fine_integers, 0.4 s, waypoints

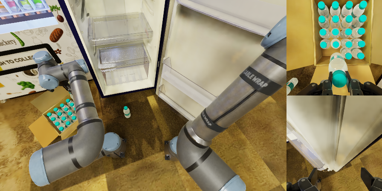R 151 -451 723, 48 1 -88, -1 -100 -2, 88. L 287 522 337, 0 1 -100, 61 79 0, 30. Camera -179 -5 1087, 52 4 -85, 5 -100 -1
15101,-45082,72306,-30312,234,-7745,8756,28749,52208,33741,-10155,-29671,-102,2967

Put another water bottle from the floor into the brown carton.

15102,-45083,72305,-30312,234,-7745,8760,28503,52236,21390,-10162,-29694,-135,2010
